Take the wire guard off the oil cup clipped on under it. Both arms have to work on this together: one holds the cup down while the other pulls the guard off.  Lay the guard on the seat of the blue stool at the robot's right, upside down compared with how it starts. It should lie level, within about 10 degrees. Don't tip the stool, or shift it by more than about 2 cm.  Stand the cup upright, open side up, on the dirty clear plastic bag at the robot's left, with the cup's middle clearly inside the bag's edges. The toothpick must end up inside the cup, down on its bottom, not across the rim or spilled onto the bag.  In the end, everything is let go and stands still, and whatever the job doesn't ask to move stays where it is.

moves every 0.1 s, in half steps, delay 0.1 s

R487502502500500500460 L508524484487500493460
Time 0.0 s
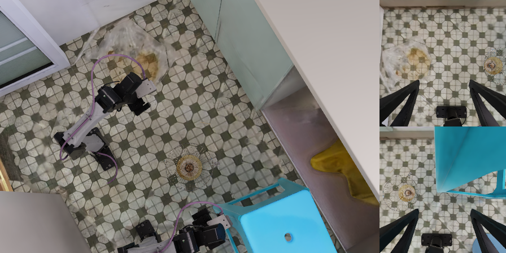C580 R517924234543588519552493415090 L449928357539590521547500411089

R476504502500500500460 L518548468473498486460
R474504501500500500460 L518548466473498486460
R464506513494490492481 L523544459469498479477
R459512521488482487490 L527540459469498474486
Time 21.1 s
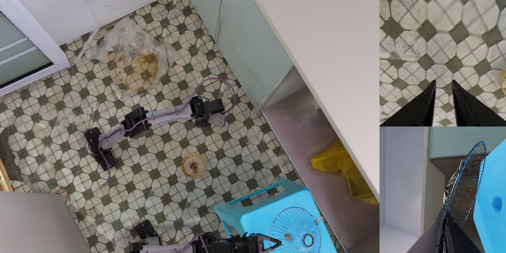C580 R564858216597478510522597500002 L516982342517598495477499403028

R489468500498496489498 L485524505499500508500
R489468500498496489498 L485524505499500508500
R489468500498496489498 L483524505499500510500
R489468502498496489498 L484524503499500510500
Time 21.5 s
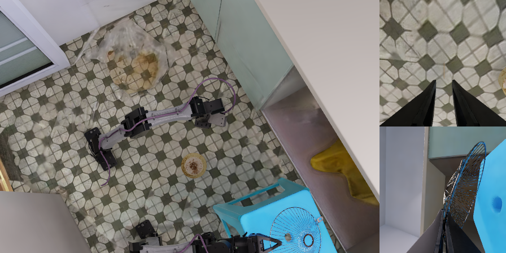C580 R564858216597478510522597500002 L516982342517598496477500403028

R490470503497496490498 L484522503497500509500
R490472503497498490498 L484520503497500509500
R490476503499498491498 L484520503497500508500
R493480502498498493498 L484518503497500508500
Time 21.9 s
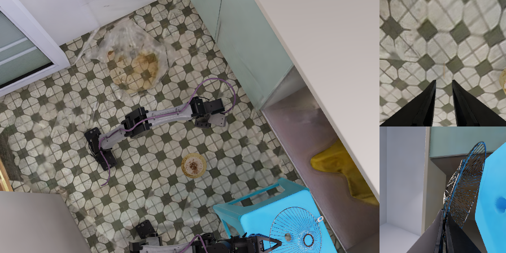C580 R564856216597477511523597500002 L516983342517598496477500403028

R493480502498498493498 L484518503497500508500
R493480502498498493498 L488516504497500508500
R493480502498500493498 L488514504497500508500
R494482500498500493498 L488514504497500508500
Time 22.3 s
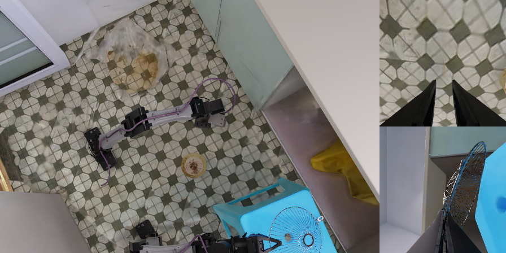C580 R564856216596476512524597500002 L516983342516599496477499403028

R494484500498500493498 L488514504497500508500
R496486501498500493498 L488514504498500506500
R494486500498500493498 L488512504498500506500
R494486500498500493498 L488512504498500506500
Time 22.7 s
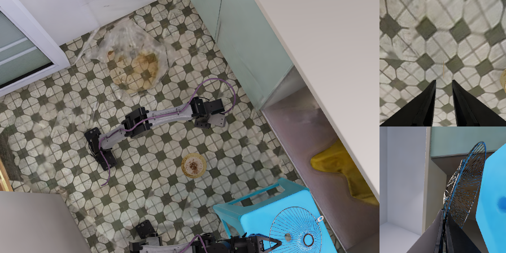C580 R564856216596476512524597500002 L516984342516599496477499403028

R496486501498500493498 L488512504498500506500
R496488501 L488510504498500506500
R496488501 L488510504498500506500
R496488501 L488512504498500506500
R496490501 L488510504498500506500
R496488501 L488510504498500506500
R496490501 L488510504498500506500
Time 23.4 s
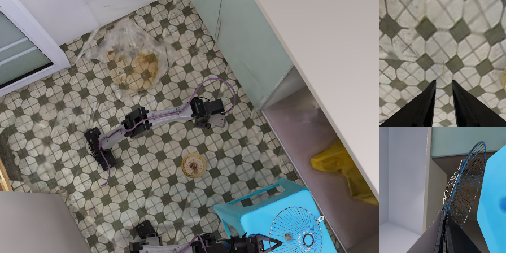C580 R563855216596475512525597500002 L516984342516599496477499403028

R496492501 L489512502498500506500
R497494501 L488512504498498506500
R497494501 L490510503498498506500
R497494501 L490510503
R498494499 L491510501
R497494501 L493508502
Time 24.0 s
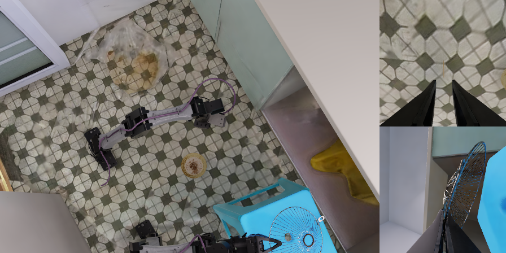C580 R563855216596474512526597500002 L515985342515599495476499403028

R497494501 L493504502
R498496499 L493506502
R498496499 L493504502
R498496499 L493504502
R498496499 L493506502
R497496501 L493506502
L493506502
L493504502
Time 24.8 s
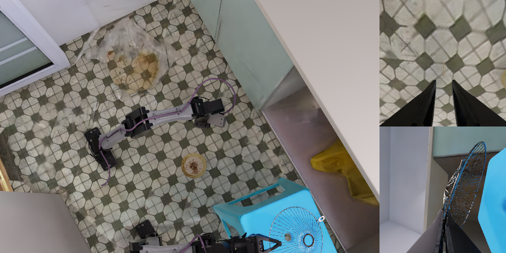C580 R563854216596474512527596500002 L515985342515599495476499403028

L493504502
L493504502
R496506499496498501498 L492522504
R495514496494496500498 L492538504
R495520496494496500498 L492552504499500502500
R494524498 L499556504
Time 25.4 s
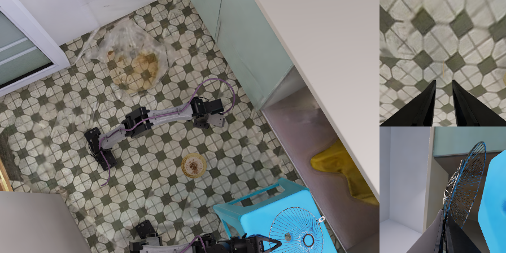C580 R563855215595473513527596498002 L514988342513599495477498403028

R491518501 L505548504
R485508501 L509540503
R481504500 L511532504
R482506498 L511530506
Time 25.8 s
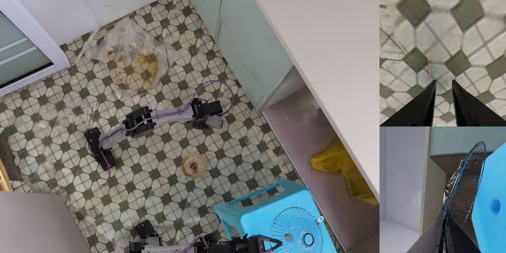C580 R564859216596475514526597497002 L513995342512599494477497403028

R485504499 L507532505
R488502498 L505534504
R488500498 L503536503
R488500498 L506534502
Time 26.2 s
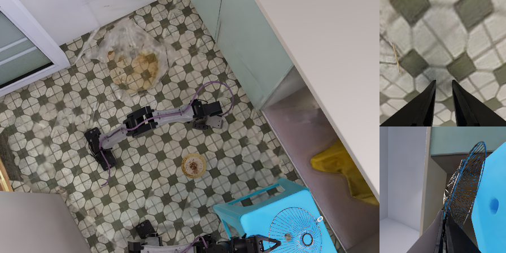C580 R564860216595474515527596497002 L513999342512599495477498403028

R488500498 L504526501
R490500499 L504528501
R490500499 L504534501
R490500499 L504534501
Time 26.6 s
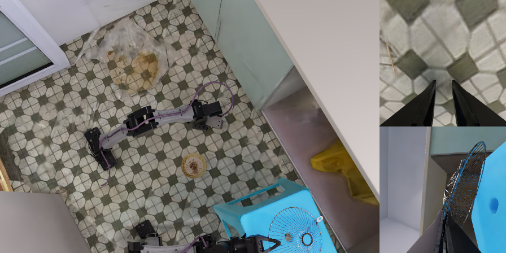C580 R563860216595474515527596497002 L513999342513599495477498403028

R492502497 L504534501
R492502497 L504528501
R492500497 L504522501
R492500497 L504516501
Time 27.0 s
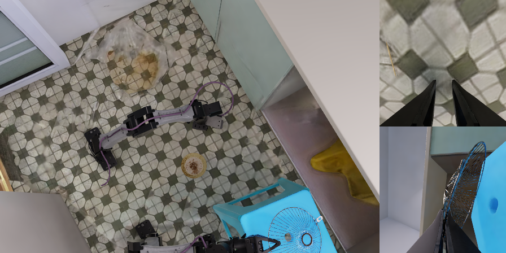C580 R563860216595474515527596497002 L513999342513599495477498403028

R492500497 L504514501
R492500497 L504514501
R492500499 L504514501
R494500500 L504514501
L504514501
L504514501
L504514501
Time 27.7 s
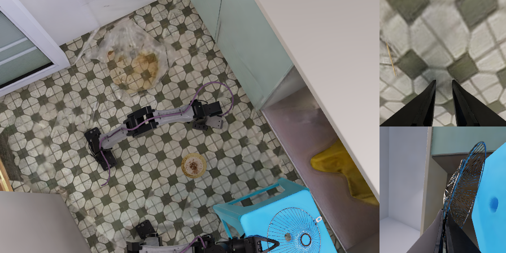C580 R562859215595473515528596497002 L513999342513599495477498403028

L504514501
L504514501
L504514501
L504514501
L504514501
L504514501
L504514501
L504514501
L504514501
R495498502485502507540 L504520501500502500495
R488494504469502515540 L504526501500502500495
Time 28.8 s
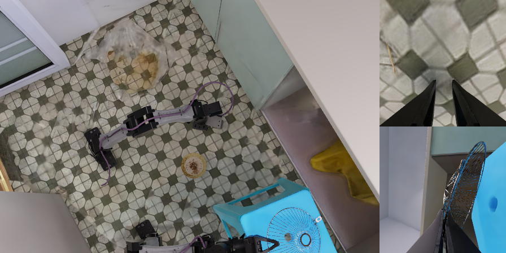C580 R562859215595473515527596497008 L513999342513599495477498403027

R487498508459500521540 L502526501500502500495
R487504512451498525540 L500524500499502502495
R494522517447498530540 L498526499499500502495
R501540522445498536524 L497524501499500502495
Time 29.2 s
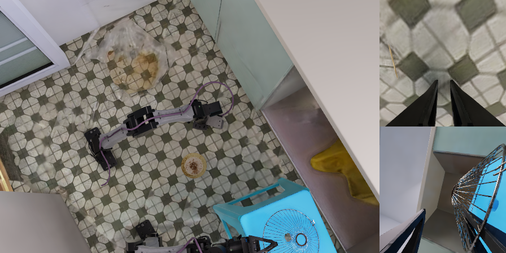C580 R559855217596480518523595479074 L514999342514599495476498403020

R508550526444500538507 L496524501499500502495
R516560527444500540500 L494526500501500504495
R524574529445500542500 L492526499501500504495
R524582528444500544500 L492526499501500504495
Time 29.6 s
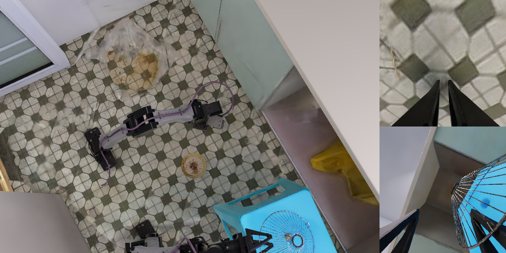C580 R556852220598492520516590459089 L515999342516599495476498403014

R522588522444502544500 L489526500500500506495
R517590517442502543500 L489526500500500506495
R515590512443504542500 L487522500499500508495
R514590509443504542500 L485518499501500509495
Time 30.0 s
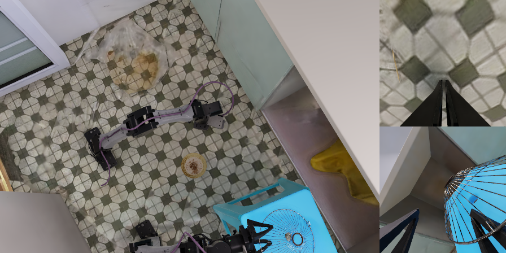C580 R558857226597512520504576435089 L516999343517598495476499403002

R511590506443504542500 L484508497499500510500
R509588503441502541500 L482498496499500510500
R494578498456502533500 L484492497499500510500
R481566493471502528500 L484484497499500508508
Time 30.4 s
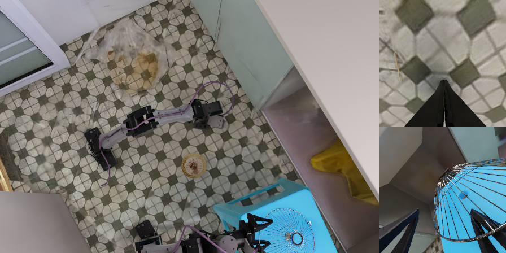C580 R559863228595528514495557418089 L516999343517598495476499403000

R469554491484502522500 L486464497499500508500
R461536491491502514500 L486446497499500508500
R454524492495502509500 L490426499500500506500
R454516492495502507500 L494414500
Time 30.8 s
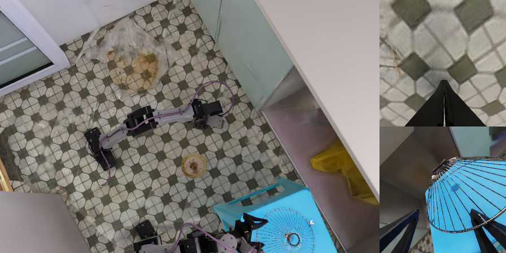C580 R555868228593536511491549413089 L514998342514599494476498403000

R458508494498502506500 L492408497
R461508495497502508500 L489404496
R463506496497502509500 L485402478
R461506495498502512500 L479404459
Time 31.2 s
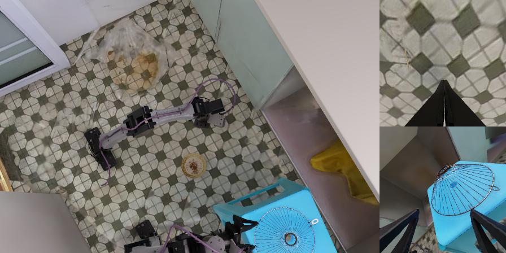C580 R547866226593534511492549413089 L515991343513599494476497403000

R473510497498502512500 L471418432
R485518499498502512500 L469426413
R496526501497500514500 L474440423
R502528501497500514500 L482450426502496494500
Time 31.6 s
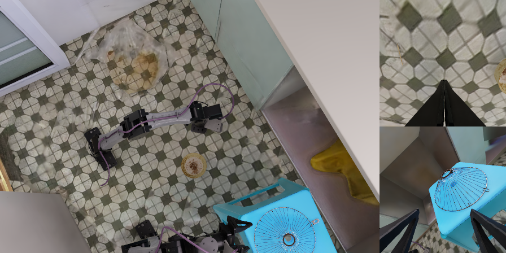C580 R542863226594534511492549413089 L510986334510599493475496403000

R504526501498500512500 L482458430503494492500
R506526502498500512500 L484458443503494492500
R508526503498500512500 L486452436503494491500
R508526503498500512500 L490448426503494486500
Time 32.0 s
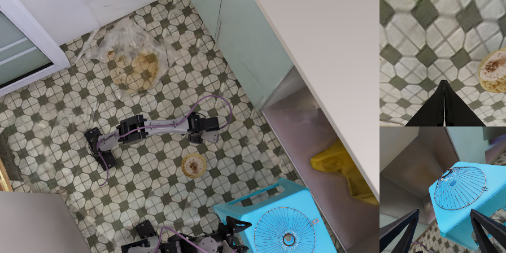C580 R542863226593534511492549413089 L507987324508599493474495403000

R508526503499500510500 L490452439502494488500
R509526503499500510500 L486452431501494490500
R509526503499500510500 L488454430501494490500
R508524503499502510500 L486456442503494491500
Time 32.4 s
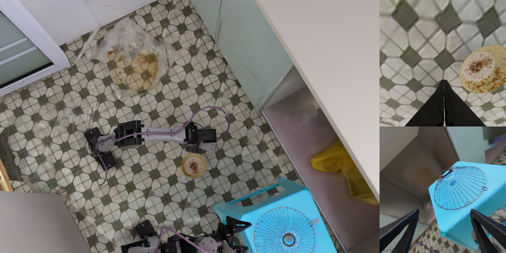C580 R541863226593535511492549413089 L504986314509599494474496403000

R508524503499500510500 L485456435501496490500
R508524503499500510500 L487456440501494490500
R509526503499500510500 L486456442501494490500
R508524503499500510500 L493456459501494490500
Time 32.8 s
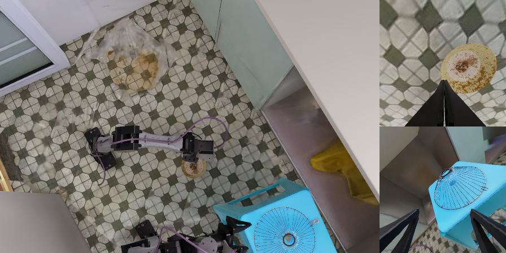C580 R541863226593535510492549413089 L501987304509599494474496404000

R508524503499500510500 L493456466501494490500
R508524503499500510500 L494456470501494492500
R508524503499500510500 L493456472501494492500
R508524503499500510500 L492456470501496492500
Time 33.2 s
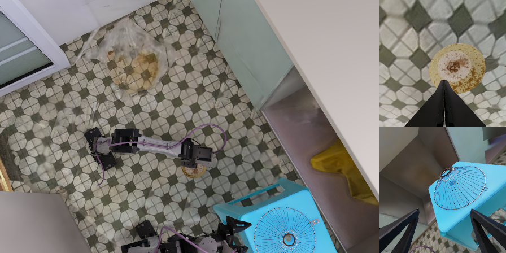C580 R541863226593535510492549413089 L500987299509599494475497403000

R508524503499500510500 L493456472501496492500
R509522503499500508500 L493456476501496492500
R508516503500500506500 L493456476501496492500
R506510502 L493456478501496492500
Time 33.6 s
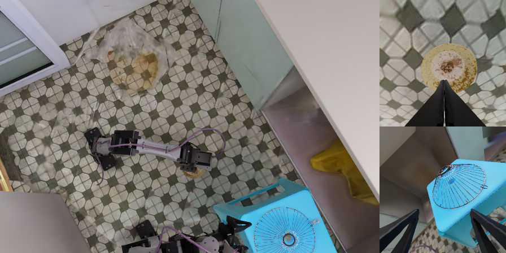C580 R542865226592537510490548413089 L499987295509599494475497403000

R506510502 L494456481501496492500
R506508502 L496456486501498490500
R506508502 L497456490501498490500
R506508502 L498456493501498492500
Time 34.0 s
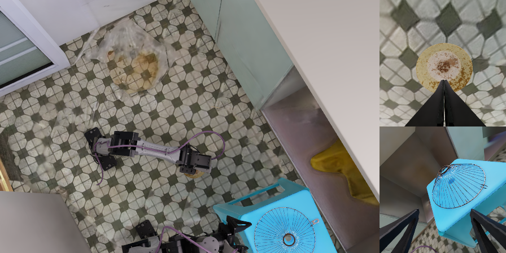C580 R542865226592537510490548413089 L498987293509599494476497403000

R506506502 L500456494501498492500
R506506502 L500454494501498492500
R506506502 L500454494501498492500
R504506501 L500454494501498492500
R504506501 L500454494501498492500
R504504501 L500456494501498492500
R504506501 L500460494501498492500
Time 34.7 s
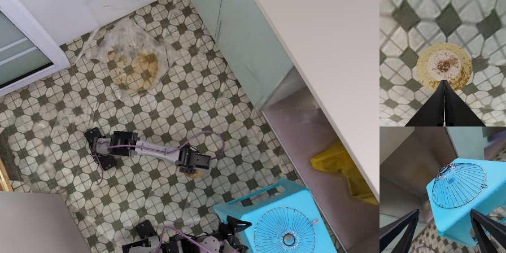C580 R542866226592538510490548413089 L498986293511599495476497403000

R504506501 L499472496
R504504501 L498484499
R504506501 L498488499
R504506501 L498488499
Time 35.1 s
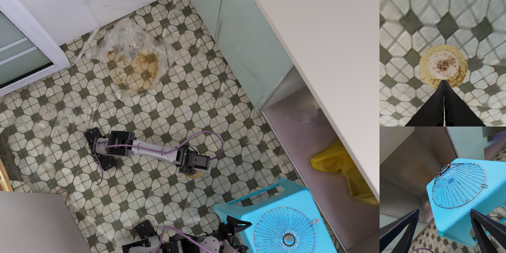C580 R542866226592538510490548413089 L499983292513599495476498403000

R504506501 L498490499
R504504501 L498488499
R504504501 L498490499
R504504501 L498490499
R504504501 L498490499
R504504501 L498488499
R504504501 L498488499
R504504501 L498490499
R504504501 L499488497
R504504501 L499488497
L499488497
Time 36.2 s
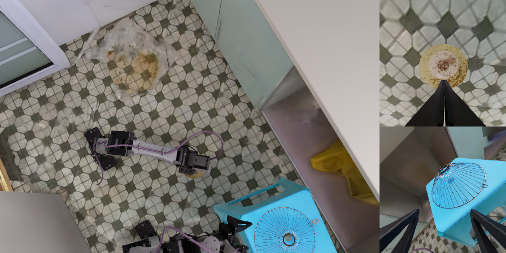C580 R542866226592538510490547413089 L498983292513599495477498403000

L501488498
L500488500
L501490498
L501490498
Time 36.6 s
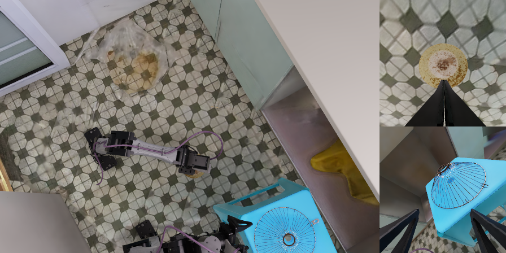C580 R543866226592539510490547413089 L498983292513599495477498403000

L501490498
L514490526499500497527
L528488552499500497527
L539488571499502496516
L547490589
L542504587498504499500
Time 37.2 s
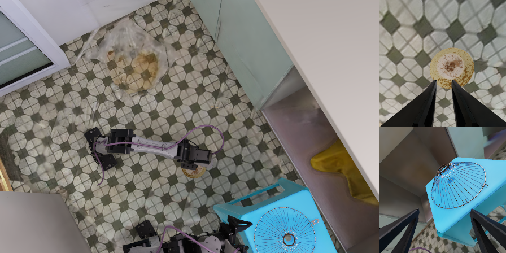C580 R543866226592539510490547413089 L502979299517599496478499402026

L536516578497508503500
L533524575495510502500
L533522575495510502500
L535520576495510502500
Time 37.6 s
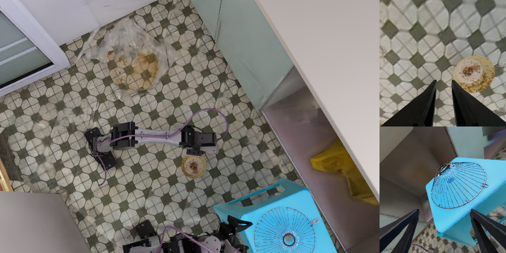C580 R543866226592539510490547413089 L508978313519598496479500402026

L537518576494508500500
L534520578494508500500
L530522576493508502500
L532522577494510500500
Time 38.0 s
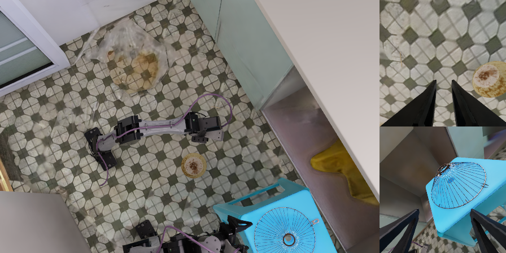C580 R543866226592539510490548413089 L514977327522597496479501402026

L532524577492510499500
L527526575492510499500
L526528577492508499500
L526528577492508499500
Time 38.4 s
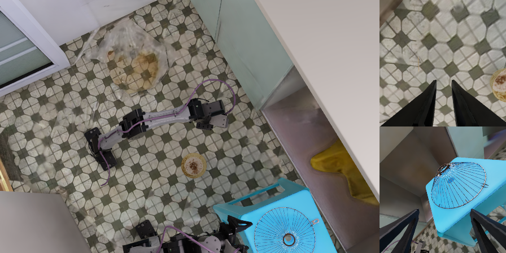C580 R543866226592539510490548413089 L520977341525597496479501402026

L524530572492508499500
L514530545491508501500
L506534536491508501500
L506536530489508500500
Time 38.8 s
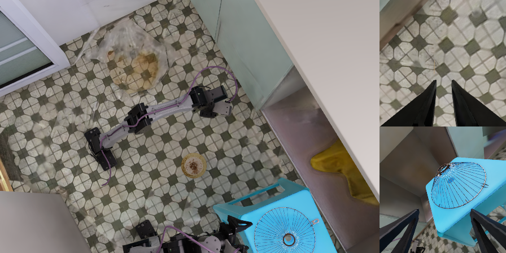C580 R543866226592539510490548413089 L524977353528596496479502402026

L511536534491508497500
L511538536492506497500
L507536528492506499500
L508536520492506499500
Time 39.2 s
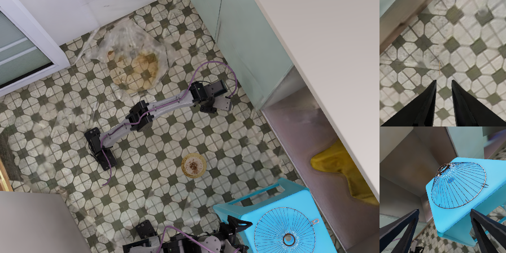C580 R543866226592539510490548413089 L525979358530595495478502403026

L507538511492506499500
L503544510493506502500
L505546510493504502500
L506550513493504502500
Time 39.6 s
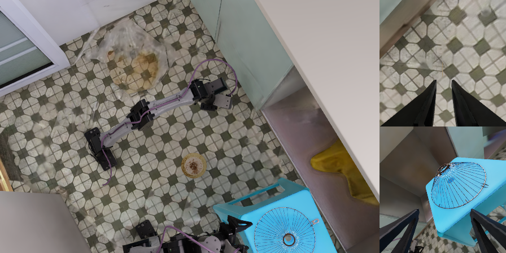C580 R543866226592539510490548413089 L525980360530595494477502403026

L506548513493504502500
L509538512494504500500
L509528510494504498500
L506524506494502498500
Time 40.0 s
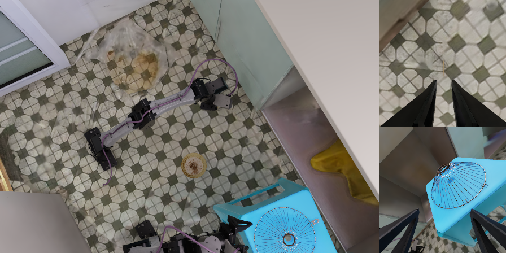C580 R543866226592539510490548413089 L525983361529596494476501403026

L504526506494502498500
L504526506494502500500
L504526506494502500500
L503526503494502500500
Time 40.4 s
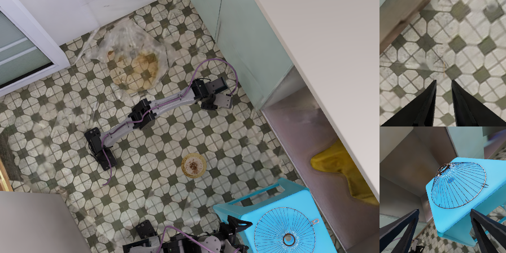C580 R543866226592539510490548413089 L526983361530595494476501403026

L502528505494502500500
L501528503494502500500
L501528503494502500500
L501530503494502500500
L501528503494502500500
L501526503494502500500
L502524505494502500500
L502524505494502500500
